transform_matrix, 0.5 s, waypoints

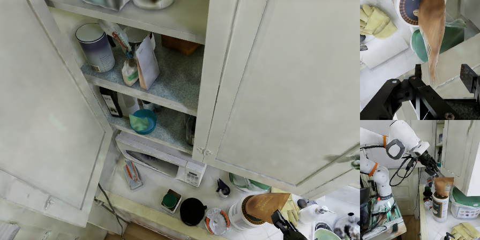R 323 -349 435, 64 -20 -74, 64 67 37, 53. Camera 245 9 1252, 51 -6 -85, -11 -99 1
matrix: -0.423 0.643 0.639 0.323 0.717 0.668 -0.197 -0.349 -0.554 0.375 -0.744 0.435; gripper: 0.053

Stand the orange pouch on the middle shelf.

matrix: -0.202 0.612 0.764 0.351 0.737 0.609 -0.294 -0.342 -0.645 0.504 -0.574 0.375
